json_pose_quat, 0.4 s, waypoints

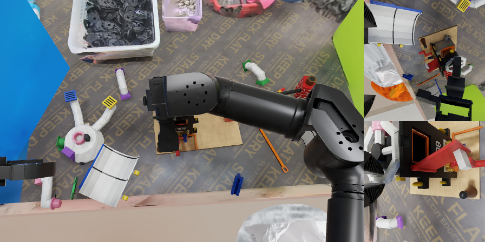R 548 55 165, 50 5 -86, -11 99 0, 13. L 308 277 290, 25 -75 -61, -27 -66 70, 94. Camera 146 3 873, 42 0 -91, 0 -100 0
{"right": {"position": [0.548, 0.055, 0.165], "rotation": [0.261, -0.054, 0.964, 0.014], "gripper": 0.013}, "left": {"position": [0.308, 0.277, 0.290], "rotation": [0.406, 0.895, -0.071, 0.170], "gripper": 0.094}}

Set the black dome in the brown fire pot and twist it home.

{"right": {"position": [0.544, 0.055, 0.165], "rotation": [0.256, -0.059, 0.965, 0.016], "gripper": 0.000}, "left": {"rotation": [0.400, 0.897, -0.066, 0.173]}}
